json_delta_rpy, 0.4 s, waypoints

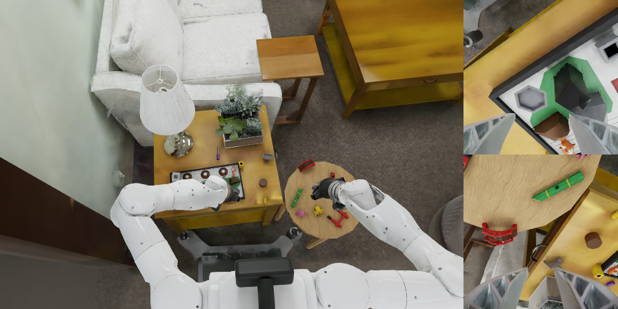R 393 -305 221, 45 21 -87, -42 91 0, 30. L 424 51 87, 25 -20 -95, 51 86 -4, 47. Camera 17 59 1433, 40 -2 -92, -7 -100 -1

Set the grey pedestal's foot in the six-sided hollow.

{"right": {"position": {"x": 0.0, "y": 0.3, "z": 0.0}, "rotation": {"roll": 0.0, "pitch": 0.0, "yaw": -0.1}}, "left": {"position": {"x": 40.7, "y": 108.5, "z": 18.5}, "rotation": {"roll": 4.0, "pitch": 1.6, "yaw": 25.7}, "grip": 0.44}}
